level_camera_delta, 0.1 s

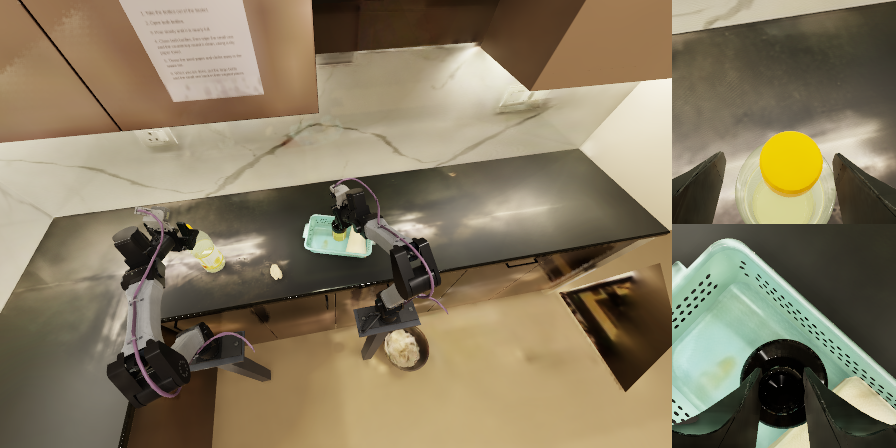R 8 839 617, -48 59 65, 81 1 59, 26. L -507 721 480, 8 29 95, 100 -2 -7, 68. Camera 971, 0 82 57, 100 0 0

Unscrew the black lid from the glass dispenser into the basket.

R498475505501500500474 L499491477501505500501
